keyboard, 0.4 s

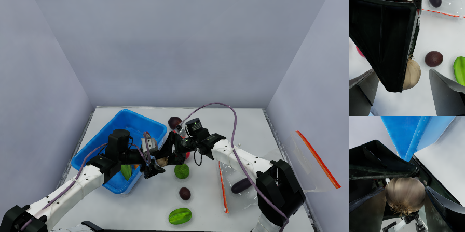R -58 667 357, -88 48 4, 48 88 -4, 51. L -62 668 346, 92 33 19, 21 -2 -98, 75. Camera 864, -1 75 66, 100 1 0

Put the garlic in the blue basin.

R> x40
